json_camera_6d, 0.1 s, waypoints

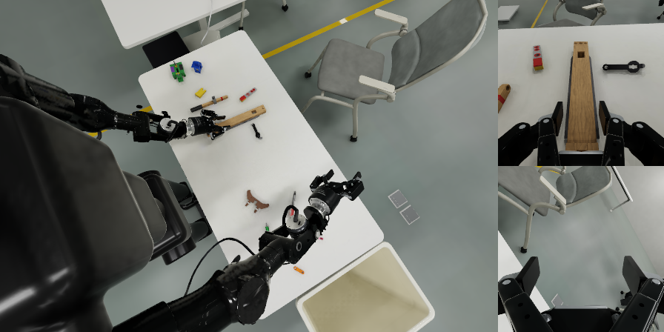R 314 21 644, 68 -59 44, 58 7 -81, 87. L -104 -194 882, 79 -24 57, 42 88 -21, 49. Camera 846, 0 -23 -97
{"right": {"position": [0.314, 0.021, 0.644], "rotation": [-0.446, -0.807, -0.387, 0.580, 0.069, -0.812], "gripper": 0.087}, "left": {"position": [-0.104, -0.194, 0.882], "rotation": [0.455, -0.402, -0.795, 0.418, 0.884, -0.208], "gripper": 0.049}}

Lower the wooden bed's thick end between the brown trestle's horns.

{"right": {"position": [0.314, 0.021, 0.644], "rotation": [-0.446, -0.807, -0.387, 0.580, 0.069, -0.812], "gripper": 0.087}, "left": {"position": [-0.092, -0.198, 0.888], "rotation": [0.456, -0.401, -0.795, 0.417, 0.885, -0.208], "gripper": 0.048}}
